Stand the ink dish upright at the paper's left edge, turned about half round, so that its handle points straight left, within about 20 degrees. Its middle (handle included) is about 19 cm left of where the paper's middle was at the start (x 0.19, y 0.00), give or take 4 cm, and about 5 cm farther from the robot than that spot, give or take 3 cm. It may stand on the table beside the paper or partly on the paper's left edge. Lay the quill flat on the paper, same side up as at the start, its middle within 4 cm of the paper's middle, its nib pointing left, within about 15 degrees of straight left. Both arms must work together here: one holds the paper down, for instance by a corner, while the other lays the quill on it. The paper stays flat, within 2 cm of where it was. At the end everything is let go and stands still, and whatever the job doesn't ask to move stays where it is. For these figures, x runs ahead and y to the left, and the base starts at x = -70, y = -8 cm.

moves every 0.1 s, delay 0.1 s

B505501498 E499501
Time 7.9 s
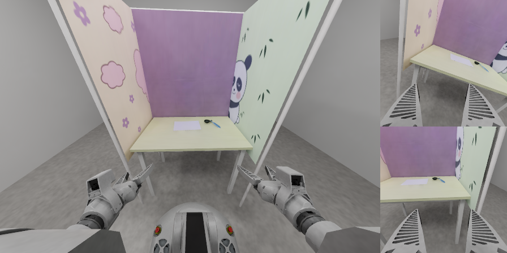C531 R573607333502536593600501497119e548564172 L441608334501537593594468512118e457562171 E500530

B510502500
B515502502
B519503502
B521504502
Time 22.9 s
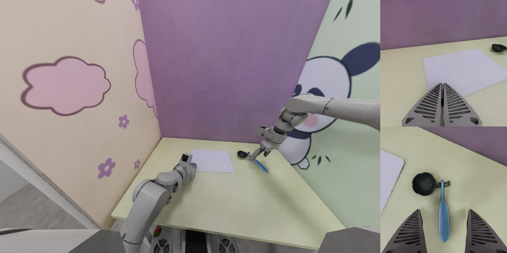C530 R610639377495598517595500532114e622540291 L505644370534557575591499459002e433608239 E500530

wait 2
L500502501
L500504501
L500504501
L499504500
L499505500
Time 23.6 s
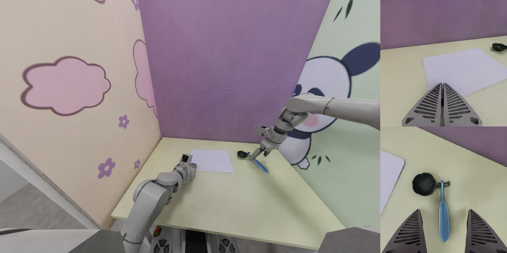C530 R610639377495598517595500532114e622540291 L505645370534557575591500459002e433608239 E500530

L499505500
L499505500
L499505499
L499506499
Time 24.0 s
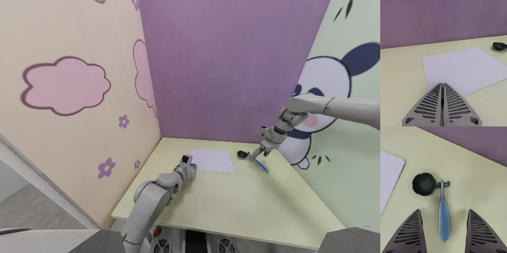C530 R610639377495598517595500532114e622540291 L505646371534557575591500459002e432608239 E500530

L499506499
L500500500
L500500500500500500500
hold
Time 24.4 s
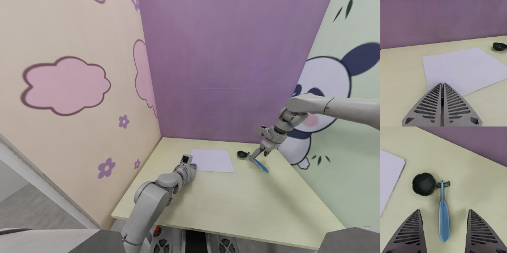C530 R610639377495598517595500532114e622540291 L506646371534556575591500459002e432608239 E500530

hold
hold
hold
R500504500
R499509500
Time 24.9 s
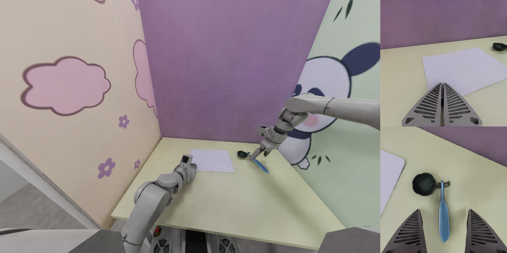C530 R610639377495598517595500532114e622540291 L506646371534556575591500459002e432608239 E500530

R499513499499499500500
R499516498
R499514499
R500513498e500498500
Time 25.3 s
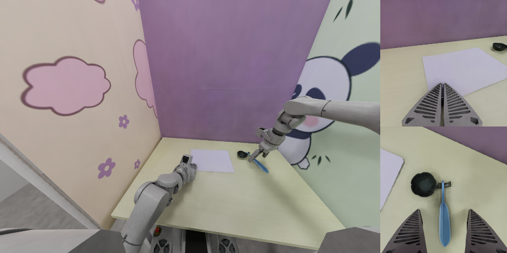C530 R609642378494598517595500533114e622541292 L506646371534556575591500459002e432608239 E500530

R501511498e500496500
R500500506
R499498505501499501460
R500500501500499500460
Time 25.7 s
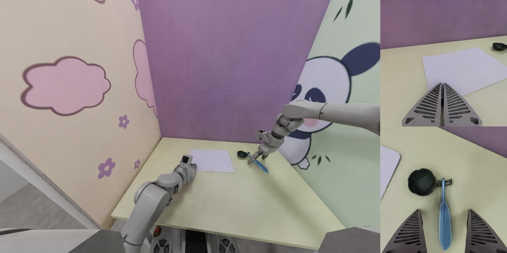C530 R609646377494599516594500533105e621541292 L506646371534556575591500459002e432608239 E500530

R501500501500500499460
R501500501500500500460
R499500500500500500460
R502500500500500499481
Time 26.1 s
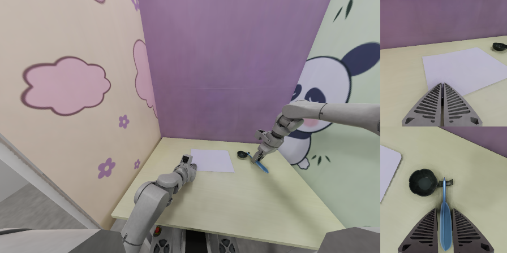C530 R609646377494599516594500533031e621541292 L506646371534556575591500459002e432608239 E500530

R500500500500500500495
R499500500500500501495
R500500500500500500495
R502496501500500500505
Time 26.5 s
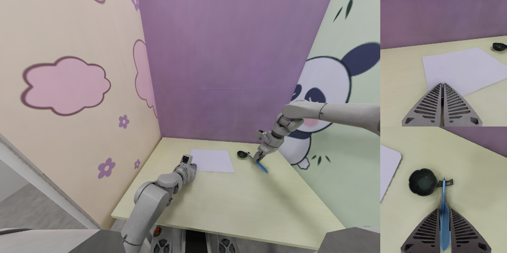C530 R609646377494599516594500533024e621541292 L506646371534556575591500459002e432608239 E500530

R500491501
R501483501
R501476501
R500483502
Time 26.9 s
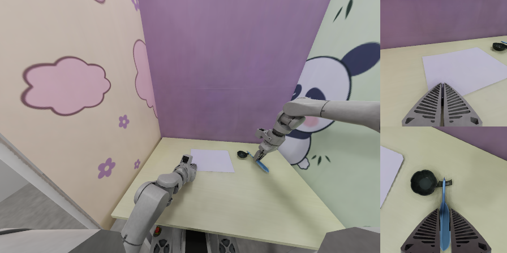C530 R609642377494599515594501533024e622540292 L506646371534556575591500459002e432608239 E500530

R500493502
Re501495500
Re501495500
R499497504
